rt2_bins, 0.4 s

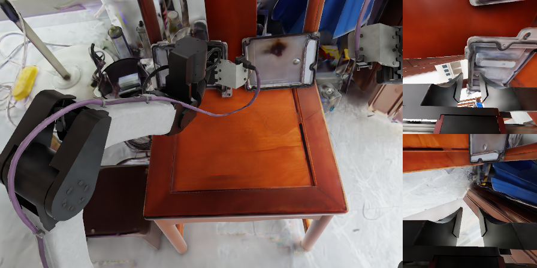R 385 -309 199, 48 28 -83, 87 -4 49, 41. L 524 83 143, 94 -16 -31, -30 4 -95, 42. Camera -21 -5 691, 49 10 -86, 0 -99 -11

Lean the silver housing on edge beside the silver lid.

0 128 128 128 128 128 128 133 108 135 139 127 128 130 129
